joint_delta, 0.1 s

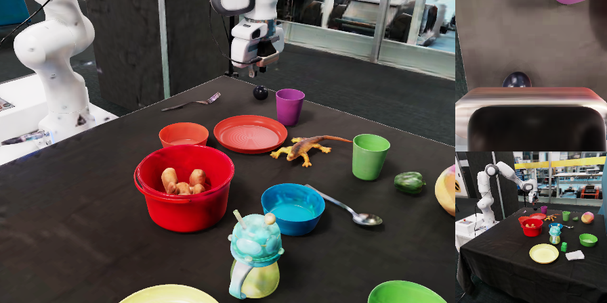R joints 22 6 22 -125 -3 132 91, 397 377 101, 0 1 -100, 0 -100 -1, 34. Camera 1103 -588 530, -56 66 -51, 76 65 1

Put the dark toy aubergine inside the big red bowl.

R515530506522481504534501
